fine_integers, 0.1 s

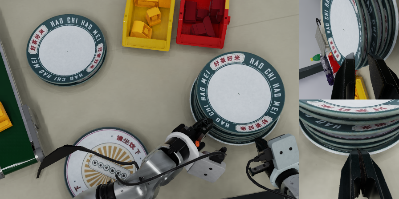R 289 -265 50, 85 24 -47, 28 -96 0, 0. L 317 -147 115, 55 -66 -52, -33 40 -86, 17. Camera 79 -9 914, 36 -3 -93, -10 -100 0
28892,-26499,5038,-25555,-3690,-15276,0,31745,-14733,11548,-8419,23328,-13136,1652

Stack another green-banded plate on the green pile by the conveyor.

28793,-26351,4748,-25562,-3572,-15068,7,31985,-15128,11330,-8592,23739,-12612,1593
